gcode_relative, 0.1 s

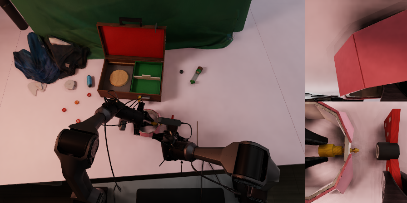R 236 -20 27, 47 -11 -88, -23 -97 0, 9. L 295 67 29, -6 -64 -77, 98 -20 9, 16. Camera -2 56 903, 42 -1 -91, -7 -100 -2

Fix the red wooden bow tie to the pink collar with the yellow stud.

T1 G91 G1 X1.0 Y2.6 Z-0.4 A-0.3 B0.3 C0.0 S0.0
T2 G91 G1 X0.2 Y0.8 Z0.0 A0.0 B0.2 C0.4 S0.0
